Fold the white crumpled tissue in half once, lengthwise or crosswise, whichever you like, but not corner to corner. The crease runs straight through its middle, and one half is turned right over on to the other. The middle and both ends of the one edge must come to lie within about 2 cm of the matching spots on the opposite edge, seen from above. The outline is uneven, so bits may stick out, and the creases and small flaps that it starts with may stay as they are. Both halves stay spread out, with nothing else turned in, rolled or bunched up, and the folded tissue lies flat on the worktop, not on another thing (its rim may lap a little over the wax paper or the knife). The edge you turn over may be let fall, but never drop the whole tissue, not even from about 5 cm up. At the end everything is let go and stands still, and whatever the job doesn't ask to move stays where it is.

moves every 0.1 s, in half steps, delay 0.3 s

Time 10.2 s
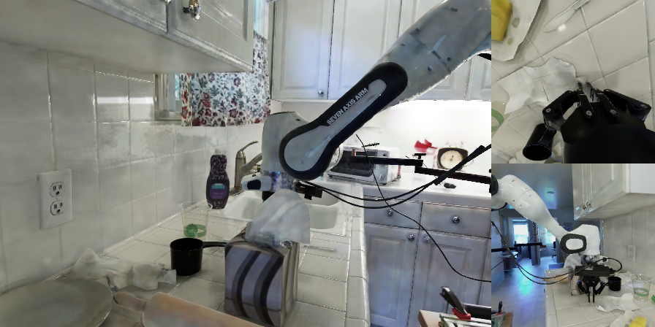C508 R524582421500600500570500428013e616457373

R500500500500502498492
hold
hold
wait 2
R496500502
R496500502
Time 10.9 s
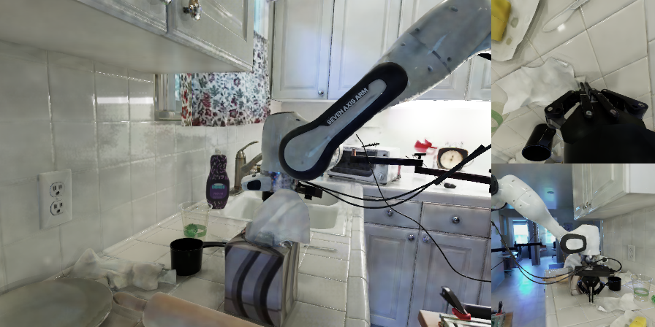C508 R525582421500600500570500428008e616457373

R496500502
R496500502
R510490495504498498492
R525478486508498495492
R521460488513496491492
R515444491515492489492
R502434496517490488492
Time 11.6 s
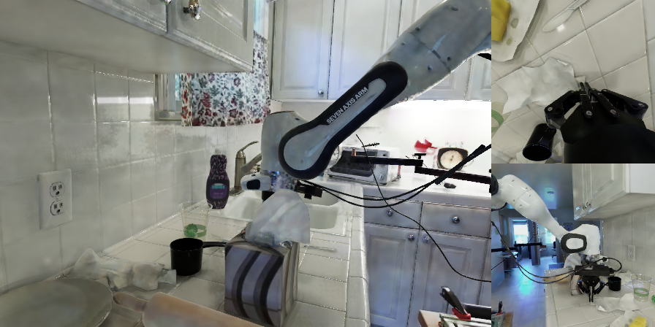C508 R525581421501600500569500428008e616457372

R490432505519488488492
R491452507515490491492
R494472505510494495492
R500490502506496497492
R502498502
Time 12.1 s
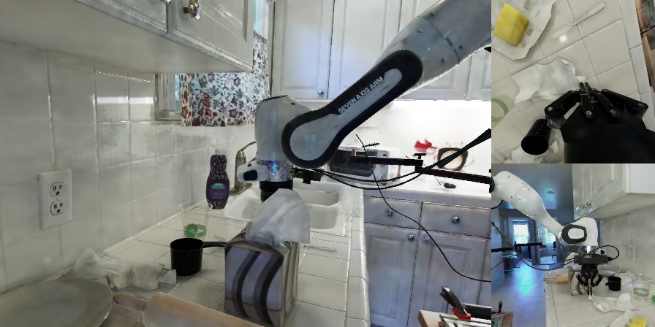C508 R526572421508599510572501431008e619456371

hold
hold
hold
hold
hold
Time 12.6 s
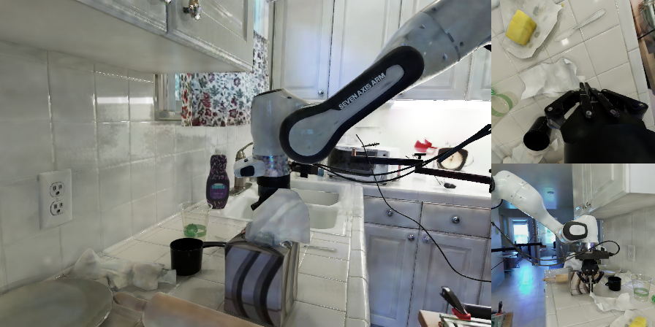C508 R525570421510599513574501432008e619456371

hold
R504500502
R504500502
hold
hold
hold
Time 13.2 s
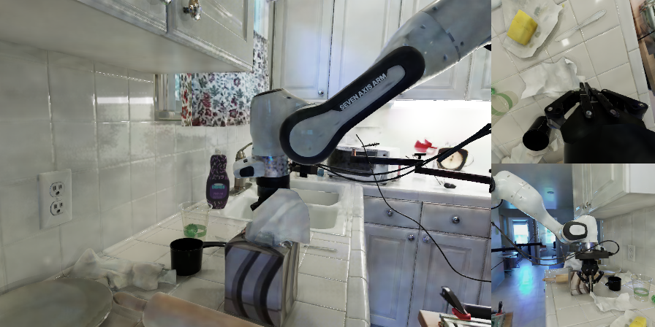C508 R525570421510599514574502433008e619456371

hold
R488484505504492496492
R473470515507482493492
R456460524507476491492
R441456532507472491492
R431466539505470491492
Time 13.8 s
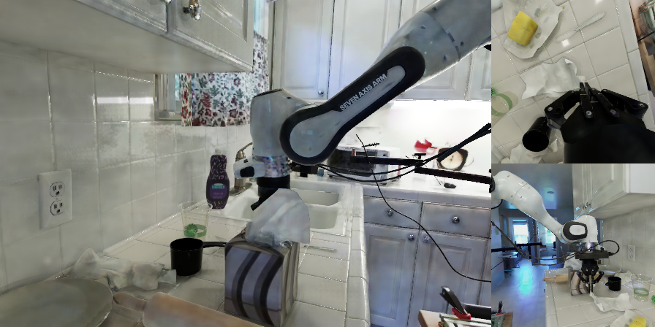C508 R525569422511598515575502434008e619456371

R424480543503470494492
R420494546502468498492
R418502548502468502492
R418510550499470508492
R414514550495470515492
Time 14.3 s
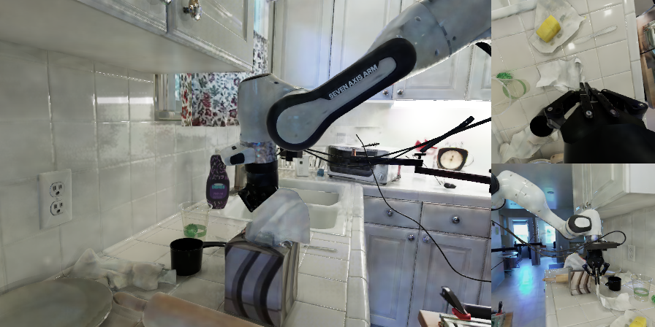C508 R517561426510597520585503447008e616457371

R412522548494474521492
R412526546492476523492
R414532544494480523492
R414536542494484521492
R417544538494486519492
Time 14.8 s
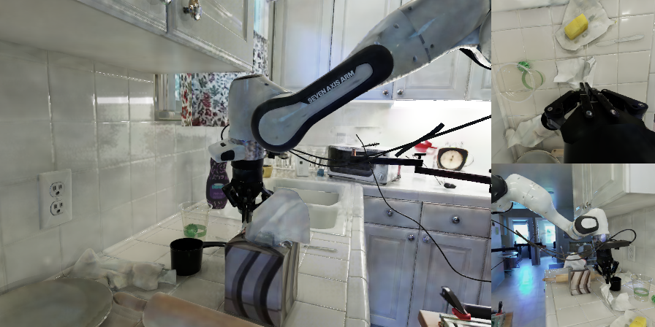C508 R506561434500598522592508462008e609460372

R419552536494488517492
R436544528495492511492
R452532519497494508492
R463520512497496506492
R469512507497496506492
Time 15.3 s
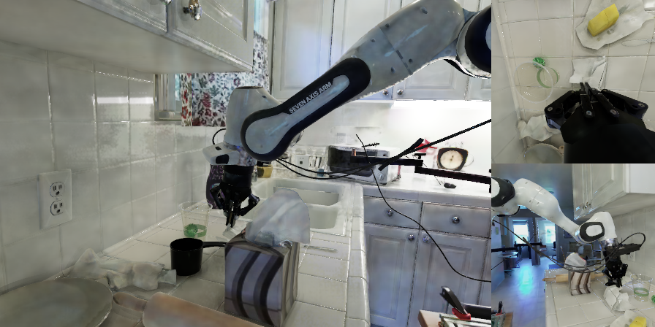C508 R496566440489597519593517469008e603463375

R472508505496496504492
R474510506496496504492
R480510506
R486510505
R492508503
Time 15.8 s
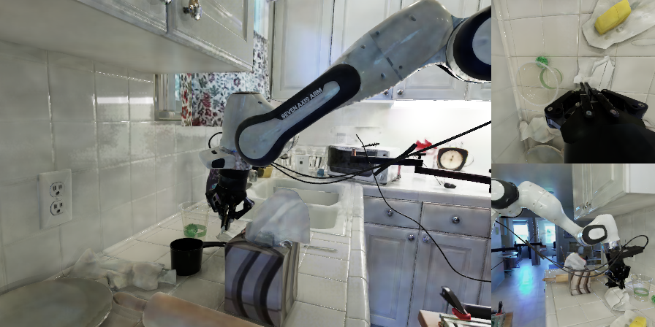C508 R492568441487597519594518470008e599465376

R496502500
hold
R502496498
R504496498
R504498498
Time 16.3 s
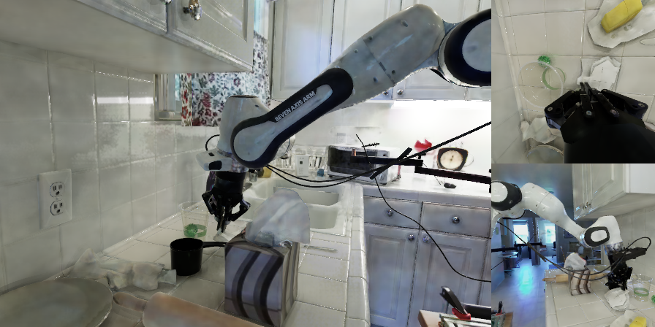C508 R490570442486597518594519471008e597466377

R504498498
R504498498
R504498498
R504498498
R504498498
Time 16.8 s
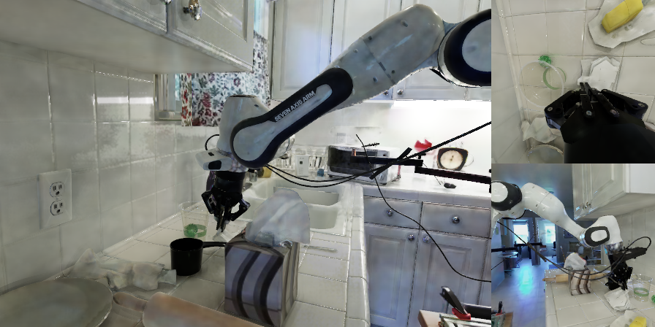C508 R490570442485597518594519471008e597466377

R504498498
R504498498
R504498498
R504498498
R504498498
R506500497
R506500497
R506502497
R506502497
R504502498
hold
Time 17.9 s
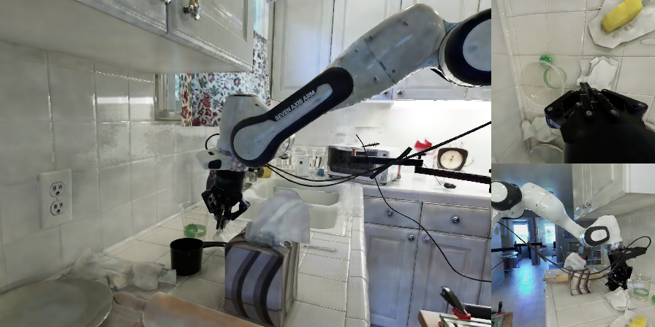C508 R490569442485597518594520471008e598466377

hold
hold
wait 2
R500500500500500500514
R500500500500502500514
R500500502500502500514
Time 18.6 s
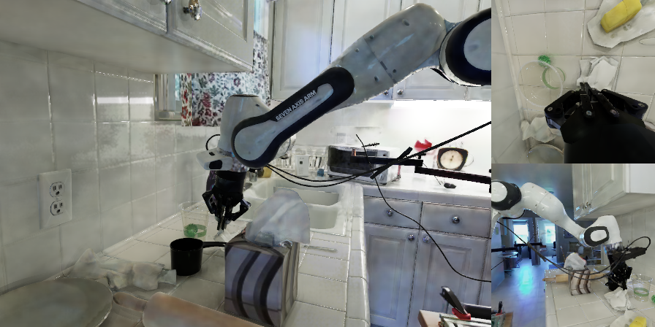C508 R490570442485597517594519471008e598466377

R500500502500502500505
hold
hold
hold
hold
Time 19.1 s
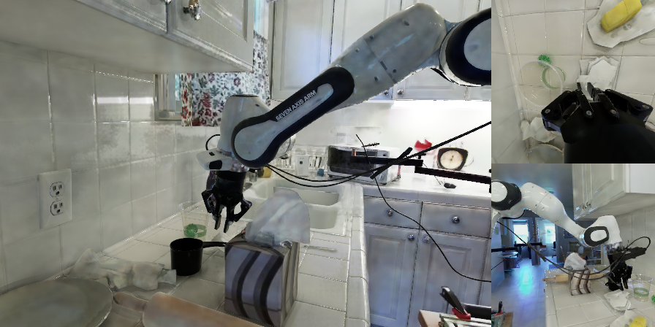C508 R490570442485597517594519471022e598466377

hold
hold
hold
hold
hold
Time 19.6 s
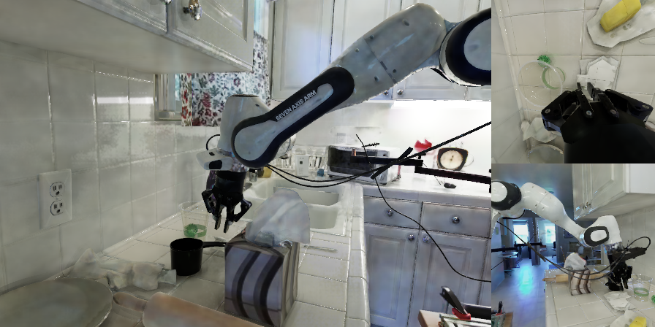C508 R490570442485597517593519470022e598466377

R506482495
R511464493
R532440479
R551424469
R569428461
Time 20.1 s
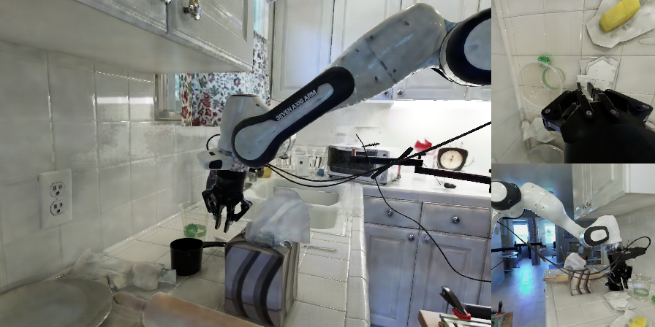C508 R491569442486597517593519470022e599465376

R578440456
R561464466
R540484478
R521498490
R510504499
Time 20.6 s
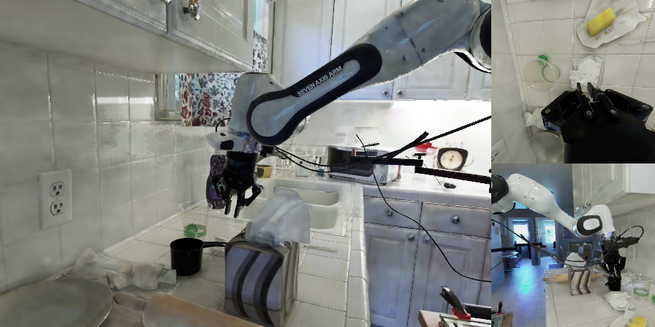C508 R498557437485598517593519469022e609460374

R504506502
R500502504
hold
R498498502
R496498502
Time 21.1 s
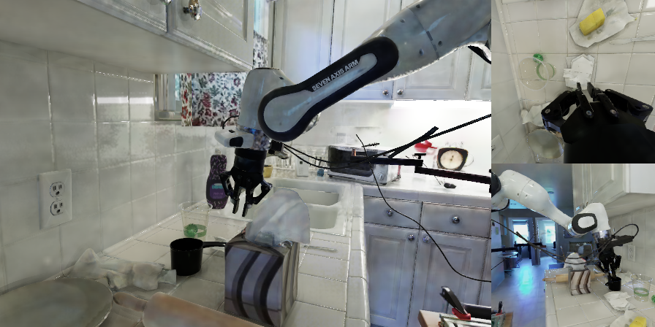C508 R502556434486598516593518469022e614458373

hold
hold
hold
hold
hold
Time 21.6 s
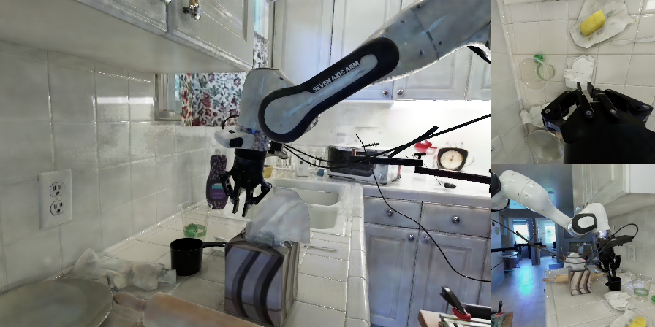C508 R502556435486597517594519470022e614458373

hold
hold
hold
hold
hold
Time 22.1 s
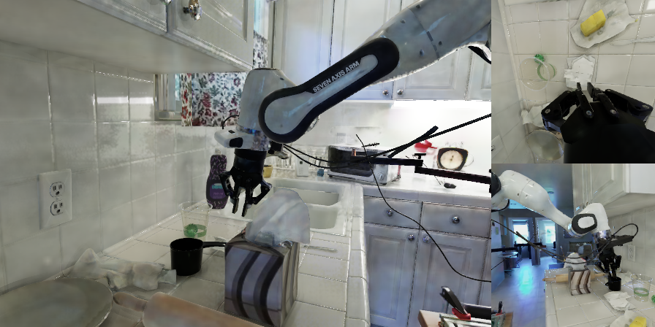C508 R502556435485597518593519470022e614458373

hold
hold
hold
hold
hold
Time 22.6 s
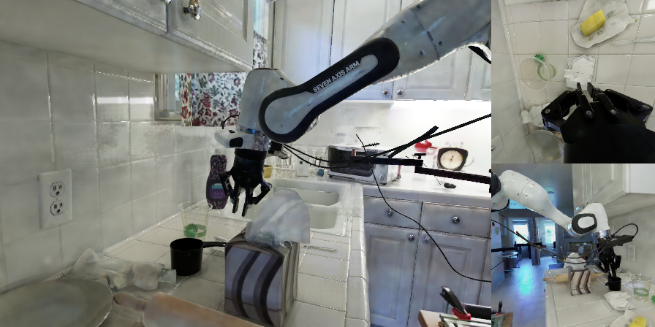C508 R502556435485597518593519470022e614458373

hold
hold
hold
hold
hold
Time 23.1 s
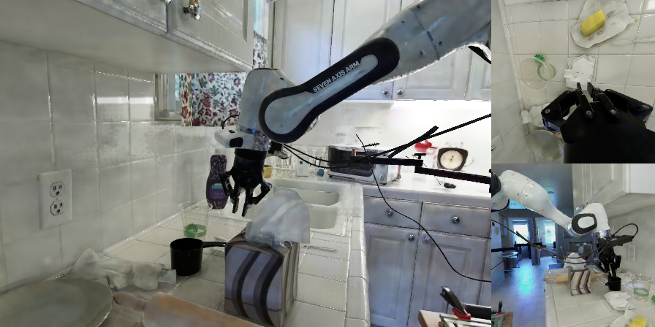C508 R502556435485597518593519470022e614458373

done
